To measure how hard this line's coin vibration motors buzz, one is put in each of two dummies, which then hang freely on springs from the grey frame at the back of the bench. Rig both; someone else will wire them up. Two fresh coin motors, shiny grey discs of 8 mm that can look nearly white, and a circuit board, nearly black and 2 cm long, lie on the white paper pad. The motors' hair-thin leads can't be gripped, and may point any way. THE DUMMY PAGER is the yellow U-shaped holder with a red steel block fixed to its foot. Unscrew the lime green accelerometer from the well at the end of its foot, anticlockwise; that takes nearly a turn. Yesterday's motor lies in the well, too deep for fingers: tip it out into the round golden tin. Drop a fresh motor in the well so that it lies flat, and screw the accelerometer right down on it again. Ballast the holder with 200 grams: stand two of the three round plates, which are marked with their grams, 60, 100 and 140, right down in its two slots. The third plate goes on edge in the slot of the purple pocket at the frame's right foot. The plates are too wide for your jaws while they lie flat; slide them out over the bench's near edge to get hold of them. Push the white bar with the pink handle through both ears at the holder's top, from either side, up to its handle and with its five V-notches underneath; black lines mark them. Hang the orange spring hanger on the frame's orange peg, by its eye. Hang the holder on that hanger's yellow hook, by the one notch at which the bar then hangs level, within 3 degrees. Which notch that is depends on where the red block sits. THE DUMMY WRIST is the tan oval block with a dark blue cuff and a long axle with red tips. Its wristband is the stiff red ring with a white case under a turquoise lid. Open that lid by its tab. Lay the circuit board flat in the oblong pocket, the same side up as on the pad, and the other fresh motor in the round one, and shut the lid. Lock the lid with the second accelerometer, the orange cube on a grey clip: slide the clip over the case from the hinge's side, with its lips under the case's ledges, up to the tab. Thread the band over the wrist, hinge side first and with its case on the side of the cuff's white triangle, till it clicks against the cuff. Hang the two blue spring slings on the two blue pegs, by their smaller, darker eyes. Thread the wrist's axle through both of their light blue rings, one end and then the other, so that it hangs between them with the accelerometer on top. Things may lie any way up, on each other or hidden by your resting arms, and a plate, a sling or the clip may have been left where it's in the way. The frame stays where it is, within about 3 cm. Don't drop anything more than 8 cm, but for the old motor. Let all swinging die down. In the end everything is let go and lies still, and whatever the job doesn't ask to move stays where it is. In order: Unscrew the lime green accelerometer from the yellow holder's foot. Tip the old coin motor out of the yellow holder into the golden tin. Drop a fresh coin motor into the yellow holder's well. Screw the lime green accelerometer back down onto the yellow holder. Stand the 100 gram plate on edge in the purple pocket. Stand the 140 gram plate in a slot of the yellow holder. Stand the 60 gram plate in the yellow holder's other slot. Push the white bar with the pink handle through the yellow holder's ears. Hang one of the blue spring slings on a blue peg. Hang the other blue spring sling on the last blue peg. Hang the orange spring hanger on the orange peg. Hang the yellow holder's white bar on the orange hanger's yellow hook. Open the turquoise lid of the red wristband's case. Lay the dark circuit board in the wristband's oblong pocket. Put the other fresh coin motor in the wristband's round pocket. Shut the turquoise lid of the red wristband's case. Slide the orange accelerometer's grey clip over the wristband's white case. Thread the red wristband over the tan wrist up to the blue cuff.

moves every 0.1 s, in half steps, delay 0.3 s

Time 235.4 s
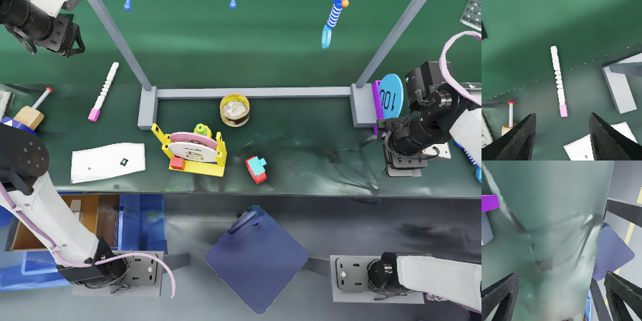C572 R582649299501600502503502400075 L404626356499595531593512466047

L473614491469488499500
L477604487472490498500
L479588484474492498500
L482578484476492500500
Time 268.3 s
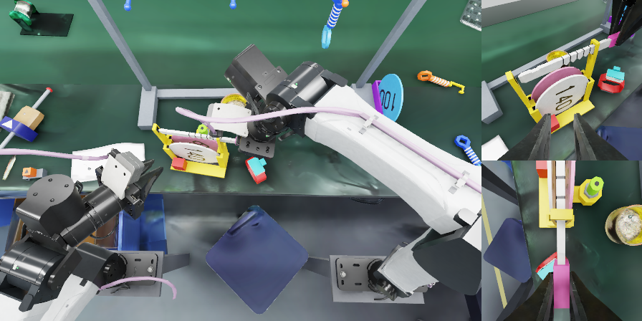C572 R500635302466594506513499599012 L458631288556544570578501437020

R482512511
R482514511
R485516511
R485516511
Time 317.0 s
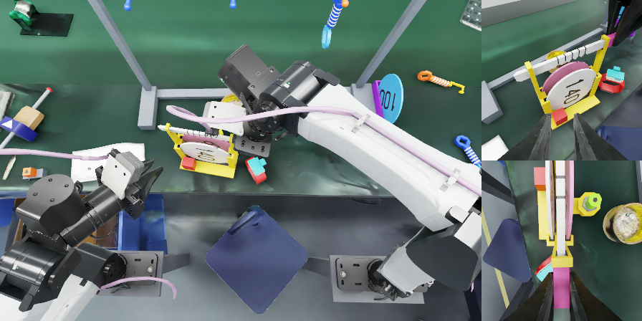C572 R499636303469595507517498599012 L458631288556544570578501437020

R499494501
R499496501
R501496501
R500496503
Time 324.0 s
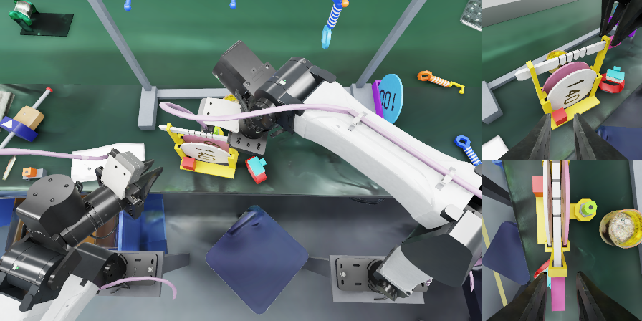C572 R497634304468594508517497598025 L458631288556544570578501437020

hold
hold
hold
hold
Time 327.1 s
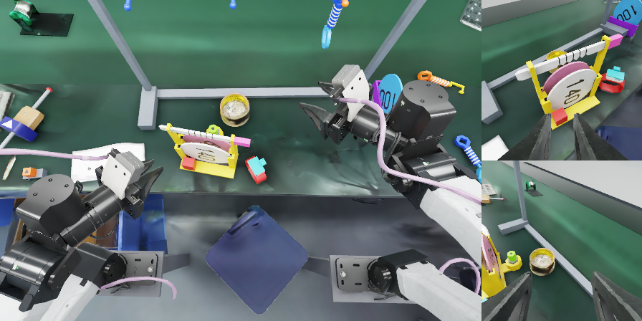C572 R536617324428524565564489576053 L458631288556544570578501437020

R575410599513498528500
R540422575508498521500
R510446558502498515500
R489472536500496508500
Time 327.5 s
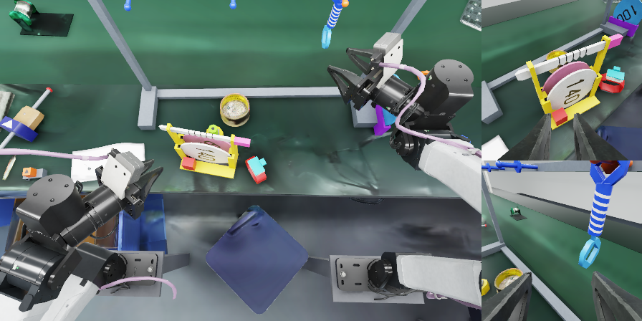C572 R551614344428507569569497572053 L458631288556544570578501437020

R481482529
R490484520
R496486516
R502486513
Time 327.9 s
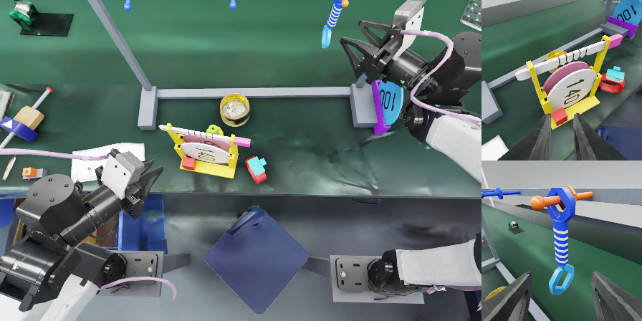C572 R554608352428502569569502572053 L458631288556544570578501437020

R503484511504502501500
R503484511506502500500
R503484511506502500500
R503486511506502500500
R502492507
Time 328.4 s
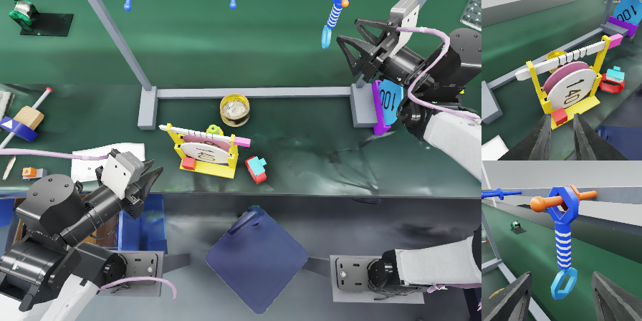C572 R552608353427502568568503573053 L458631288556544570578501437020

R502496504
R501496501
R501494501
R501494501
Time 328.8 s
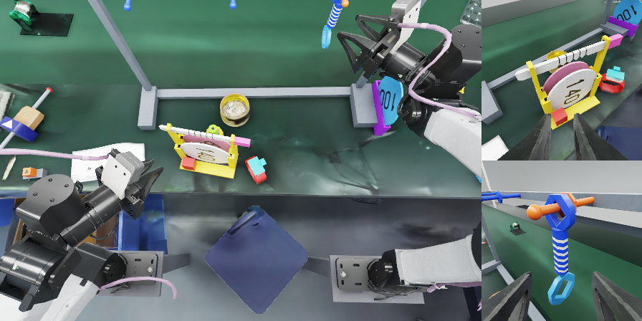C572 R552607354427501568568502573053 L458631288556544570578501437020

hold
hold
hold
hold
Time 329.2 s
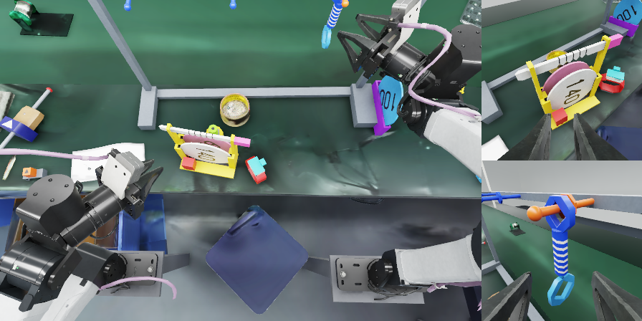C572 R552606354427501568568502573053 L458631288556544570578501437020

hold
R490500508
R481500515503502500500
R473500521
R471504523
R484502518
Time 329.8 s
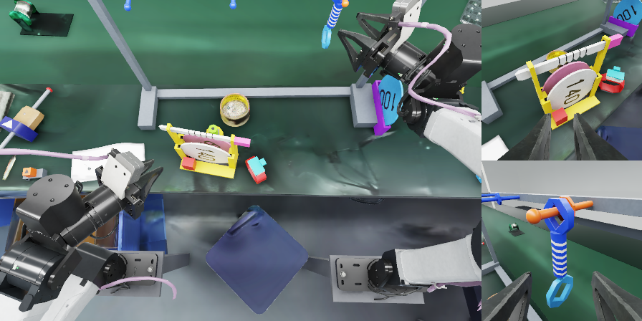C572 R552606355427500569569501573053 L458631288556544570578501437020

R488500516
R488500516
R486502515
R485504513
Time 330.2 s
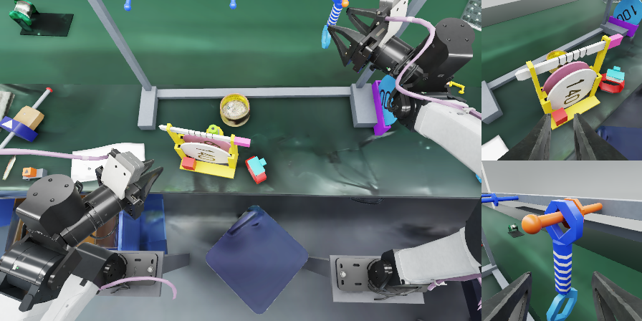C572 R548606358427500569569500573053 L458631288556544570578501437020

R486506512
R486506512
R488508510
R491508510
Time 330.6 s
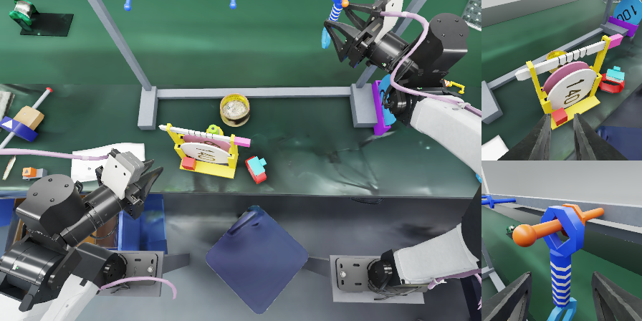C572 R546605360428499569569500572053 L458631288556544570578501437020

R495510506
R497510503
R499510501
R497510500
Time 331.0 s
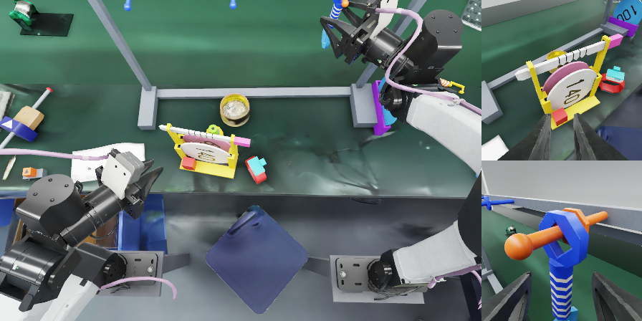C572 R544605362428498569569499572053 L458631288556544570578501437020

R497510500
R497510500
R497508500
R500506500
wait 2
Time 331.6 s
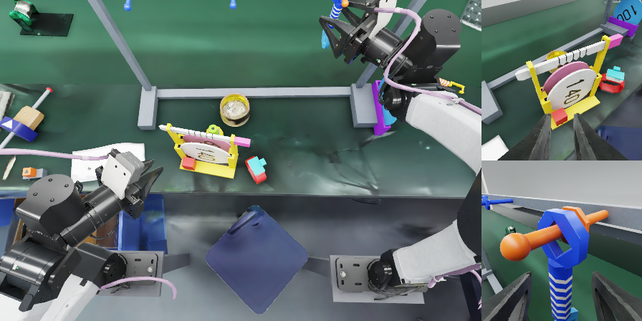C572 R544605362428499569569500572053 L458631288556544570578501437020

hold
R500500500501500501460
R500500500501500501460
R500500500501500501466
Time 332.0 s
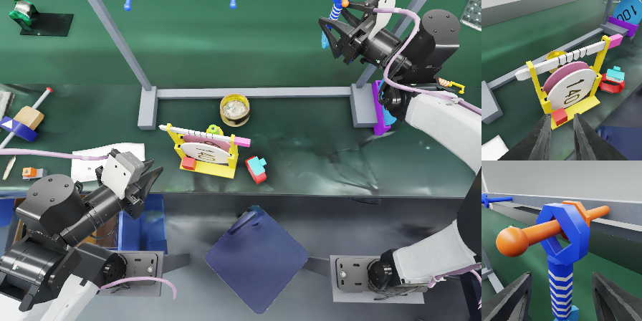C572 R544606362428500569569501572053 L458631288556544570578501437020

R501498499503500500484
R501498499501500501485
R501498499500500500485
hold
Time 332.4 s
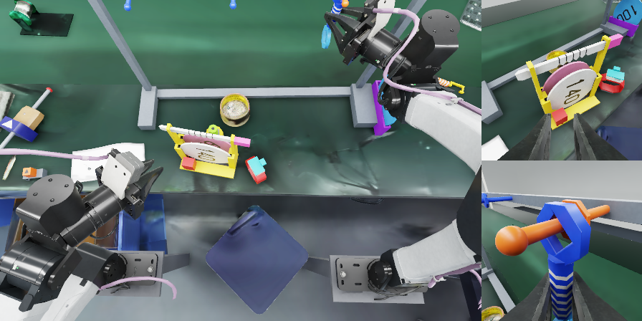C572 R544606362428500569569501572015 L458631288556544570578501437020

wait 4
R500494494
R501490490
R501488482
R502486474499498501490
R501486466
R503486462
R500486459
R500486459
R501486460
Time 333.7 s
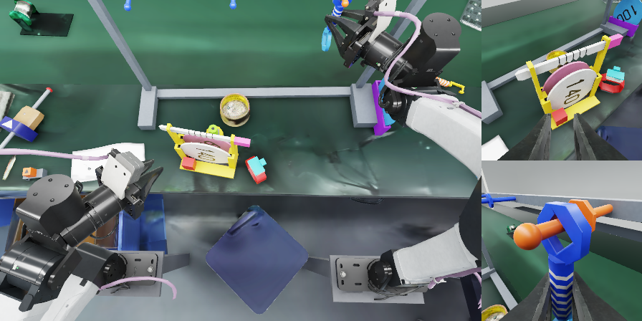C572 R544606360428500569569501572015 L458631288556544570578501437020

R500488462
R501490469
R502490474
R502486474
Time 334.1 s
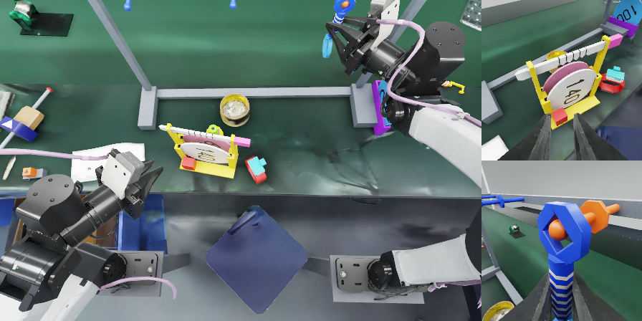C572 R544606355428500569569502572015 L458631288556544570578501437020

R502484472
R502482474
R502482477
R502482480
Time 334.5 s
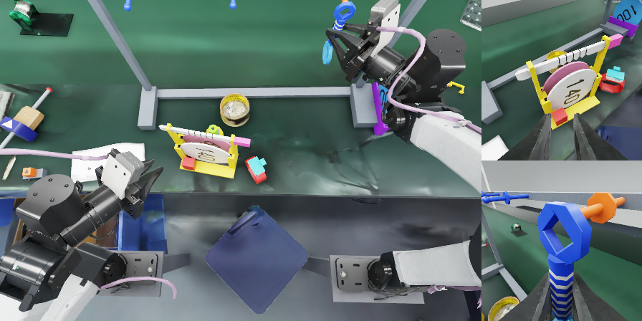C572 R544607352428501569569503572015 L458631288556544570578501437020

R501484482
R501482484
R501484487
R502484489
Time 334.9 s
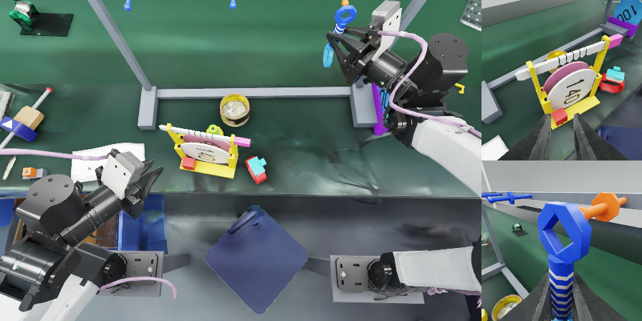C572 R544606350428501569569503572015 L458631288556544570578501437020

R502484489
R501484487
R501484490
R500488494
hold
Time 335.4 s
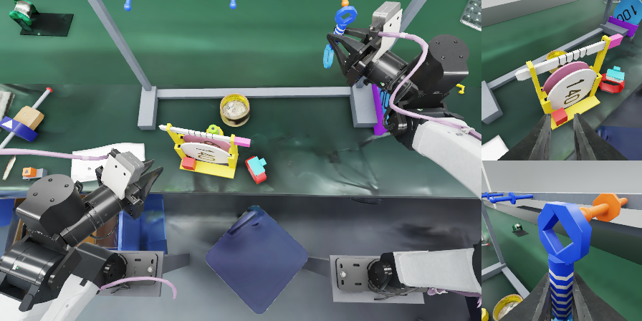C572 R544606349428501569569502572015 L458631288556544570578501437020

hold
hold
R496502496
R490502491
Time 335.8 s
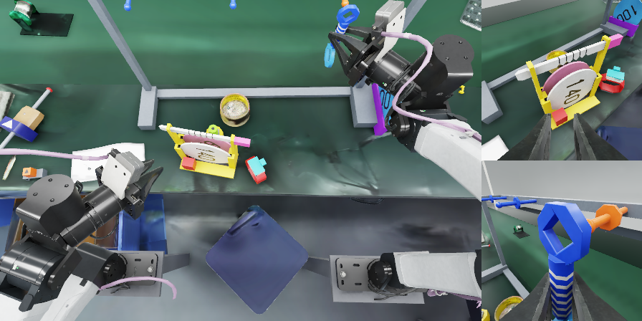C572 R544604348427499569569501573015 L458631288556544570578501437020

R473502476
R459500465
R436498458
R427496458
R435500467500506500490
R434502475500508500490
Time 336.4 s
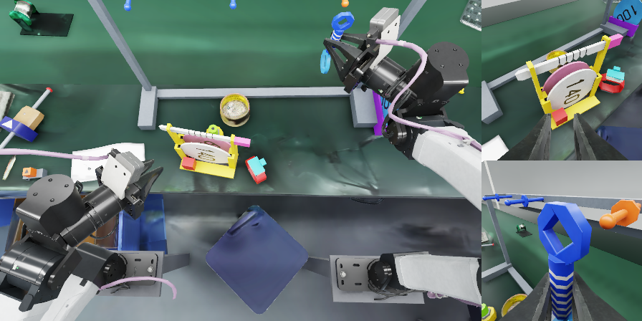C572 R540605344426500567567502574015 L458631288556544570578501437020

R433504482500510500490
R426506481500510500490
R447504490500512500490
R446502497500512500490
